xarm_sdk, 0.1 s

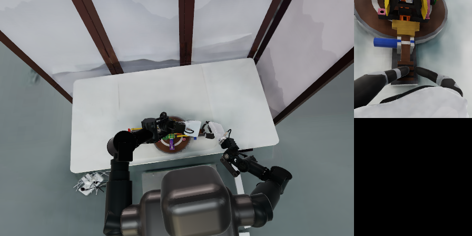R 420 -140 43, 17 71 -68, 98 -7 17, 8, tips -28 136 181, -34 162 188, -34 130 137, -57 133 135, -75 133 133. L 394 -62 109, 17 21 -96, -35 -90 -26, 9, tips 45 134 179, 52 160 187, 48 129 136, 70 130 131, 89 132 128. Camera 40 19 1244, 36 -2 -93, -8 -100 -2
right.set_servo_cartesian([419.7, -140.2, 43.2, 166.1, -45.2, 95.9])
right.set_gripper_position(75)
right.move_thumb(-28.3, 135.9, 180.8)
right.move_index(-33.5, 162.0, 188.5)
right.move_middle(-34.4, 130.3, 137.1)
right.move_ring(-57.1, 132.6, 135.4)
right.move_little(-75.4, 132.6, 133.3)
left.set_servo_cartesian([394.2, -61.5, 108.5, -165.1, -4.8, -22.6])
left.set_gripper_position(82)
left.move_thumb(45.3, 133.6, 179.0)
left.move_index(51.6, 160.3, 186.5)
left.move_middle(47.9, 129.1, 135.6)
left.move_ring(69.6, 130.2, 131.1)
left.move_little(88.6, 132.1, 128.1)

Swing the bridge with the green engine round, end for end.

right.set_servo_cartesian([419.6, -140.0, 43.4, 166.0, -45.3, 95.9])
right.set_gripper_position(60)
right.move_thumb(-28.4, 135.8, 180.8)
left.set_servo_cartesian([398.0, -62.0, 107.2, -165.1, -4.8, -22.0])
left.set_gripper_position(64)
left.move_thumb(45.4, 133.5, 179.1)
left.move_index(51.7, 160.3, 186.6)
left.move_ring(69.5, 130.2, 130.9)
